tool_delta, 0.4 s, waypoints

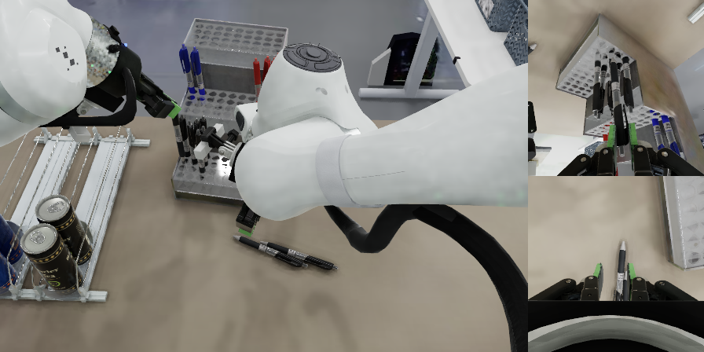R -9 638 440, -22 98 0, 34 8 94, 29. L -145 515 587, 48 81 34, -58 0 81, 16. Camera 719, 2 76 65, 100 -2 0

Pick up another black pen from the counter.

R496510542491477506499 L500500500500500500484
